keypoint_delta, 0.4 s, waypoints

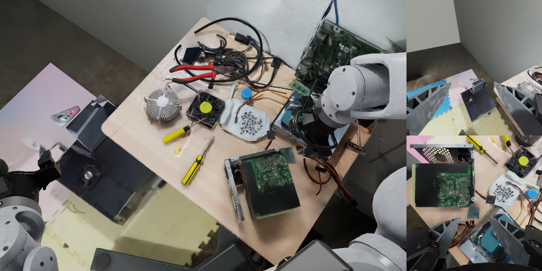R 222 789 277, -24 97 -5, -21 0 98, 55. L -345 641 186, -37 56 74, 89 1 45, 83. Camera 900, 0 94 35, 100 0 0

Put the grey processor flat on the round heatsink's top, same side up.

R503507496502500495500500504
